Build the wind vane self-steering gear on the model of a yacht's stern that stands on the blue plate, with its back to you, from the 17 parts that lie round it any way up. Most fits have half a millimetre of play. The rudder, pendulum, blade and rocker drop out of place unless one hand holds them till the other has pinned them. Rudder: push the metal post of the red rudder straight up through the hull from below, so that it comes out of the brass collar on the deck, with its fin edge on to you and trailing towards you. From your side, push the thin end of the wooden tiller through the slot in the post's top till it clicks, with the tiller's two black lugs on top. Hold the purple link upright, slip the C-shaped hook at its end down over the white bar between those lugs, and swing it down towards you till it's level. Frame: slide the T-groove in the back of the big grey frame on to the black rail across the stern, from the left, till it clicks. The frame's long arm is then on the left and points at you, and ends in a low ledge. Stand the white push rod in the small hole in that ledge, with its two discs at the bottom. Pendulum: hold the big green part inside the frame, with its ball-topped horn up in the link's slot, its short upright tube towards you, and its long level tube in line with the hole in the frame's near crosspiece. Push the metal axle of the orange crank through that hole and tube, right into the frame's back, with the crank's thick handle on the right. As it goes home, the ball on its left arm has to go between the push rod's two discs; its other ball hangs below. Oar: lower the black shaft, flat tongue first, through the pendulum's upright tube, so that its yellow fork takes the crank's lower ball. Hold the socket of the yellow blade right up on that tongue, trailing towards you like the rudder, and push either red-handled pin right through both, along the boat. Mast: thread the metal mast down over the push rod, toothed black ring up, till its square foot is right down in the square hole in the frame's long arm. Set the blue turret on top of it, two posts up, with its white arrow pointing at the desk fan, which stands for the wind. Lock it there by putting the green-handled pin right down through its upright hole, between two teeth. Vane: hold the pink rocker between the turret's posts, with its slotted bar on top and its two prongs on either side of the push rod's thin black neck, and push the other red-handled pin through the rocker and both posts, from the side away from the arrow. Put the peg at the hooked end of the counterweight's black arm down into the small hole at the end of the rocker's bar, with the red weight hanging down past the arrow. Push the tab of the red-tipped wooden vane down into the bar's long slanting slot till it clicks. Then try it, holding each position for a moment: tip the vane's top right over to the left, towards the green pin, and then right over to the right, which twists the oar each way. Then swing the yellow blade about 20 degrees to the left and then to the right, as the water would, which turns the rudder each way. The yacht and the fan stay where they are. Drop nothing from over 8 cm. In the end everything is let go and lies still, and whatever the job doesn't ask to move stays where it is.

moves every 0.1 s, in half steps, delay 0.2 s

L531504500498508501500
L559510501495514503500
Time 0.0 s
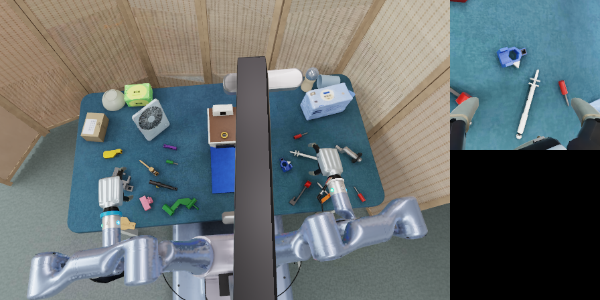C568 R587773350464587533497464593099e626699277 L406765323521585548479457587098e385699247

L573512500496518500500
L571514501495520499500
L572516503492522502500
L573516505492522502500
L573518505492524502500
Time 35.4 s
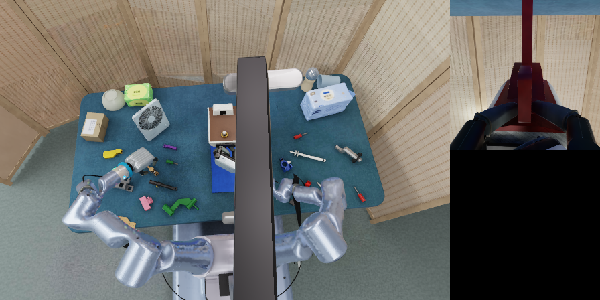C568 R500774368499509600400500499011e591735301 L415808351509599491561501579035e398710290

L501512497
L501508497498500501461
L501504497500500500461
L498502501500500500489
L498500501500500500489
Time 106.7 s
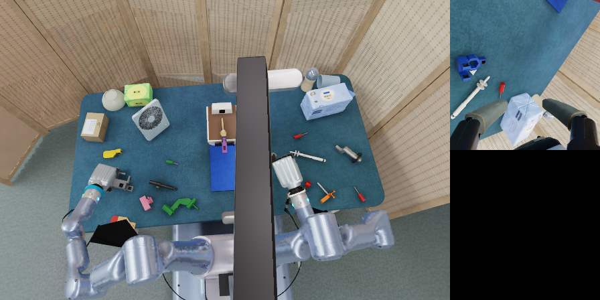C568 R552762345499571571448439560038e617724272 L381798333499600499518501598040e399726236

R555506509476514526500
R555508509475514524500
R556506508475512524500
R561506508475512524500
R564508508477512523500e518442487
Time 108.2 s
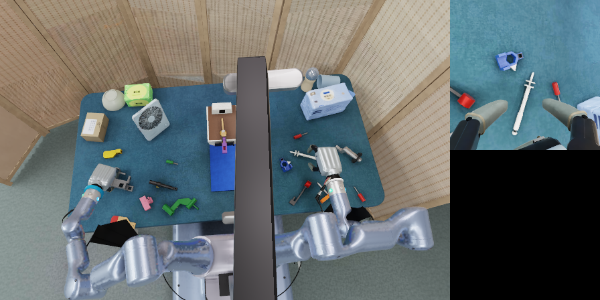C568 R584766349467588535496461592038e627697270 L380798333499600499518501598040e399725236

R516500504497500502500
R508500502
R504500502
hold
hold
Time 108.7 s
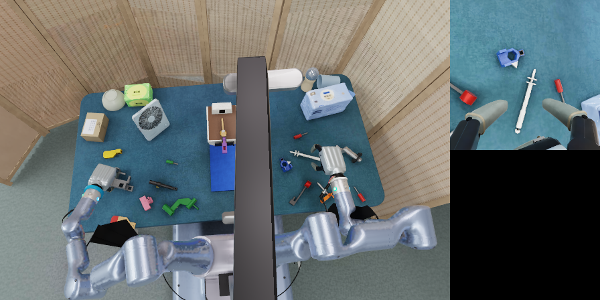C568 R587767349464587533498464593038e627694270 L380798333499600499518501598040e399726236

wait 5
L498514501500502500515
L499526503500502500515
L505528504500500500509
L506516506
L502514503
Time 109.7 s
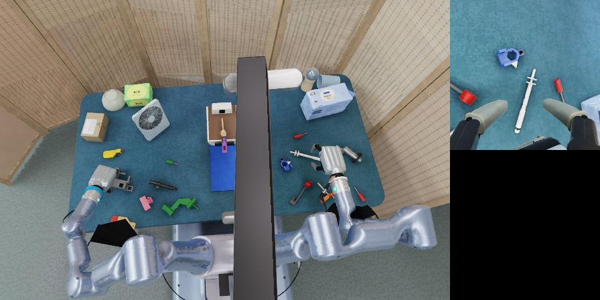C568 R587767350464587533498464593038e627694270 L380801333499600498519502598051e400727237

L499514503
L504514502
L505510504
L505510504
L502512503
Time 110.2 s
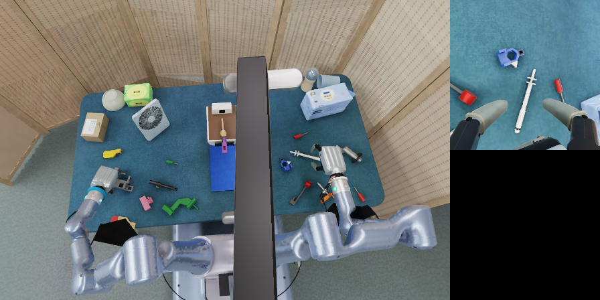C568 R587767350464587533498464593038e627694270 L380805333498600498519502598052e401730239

L502508503
L504502502501500497460
L504500502502500499460
L502500503502500499469
L502500503502500499471
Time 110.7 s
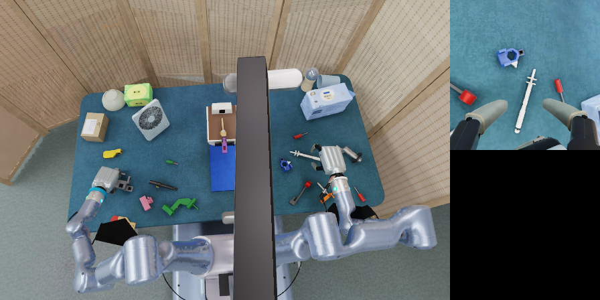C568 R587767350464587533498464593038e627694270 L380807333499600498519502598036e402731240

L501500502500502500471
L503500501500500500471
hold
hold
hold
